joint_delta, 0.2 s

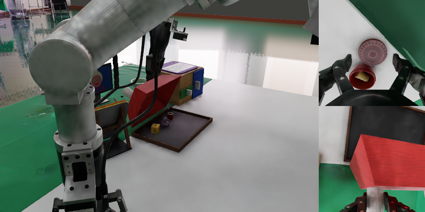R joints 76 -2 -112 25 33 -75 -89, 515 -52 131, 7 26 -96, -12 96 25, 31. L joints -40 -63 143 -41 -97 53 171, 234 550 32, 4 -5 -100, 71 71 -1, 81. Camera -96 820 501, 50 -76 -40, -84 -55 0

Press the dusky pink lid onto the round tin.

R500500500500500500500469 L488546499573502491536501
